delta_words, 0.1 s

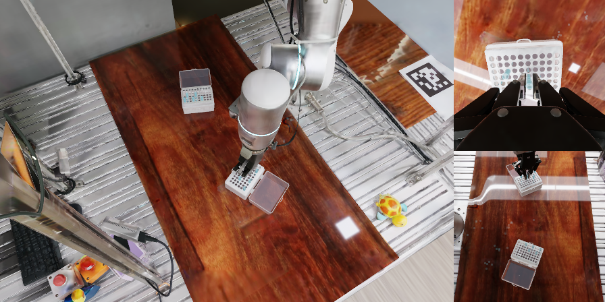R 90 918 394, 0 100 0, 61 0 80, 9. Camera 1001, 2 89 45, 100 -2 0

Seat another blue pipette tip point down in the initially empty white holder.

R left 2 up 21 near 4 tipaway 0 close 9
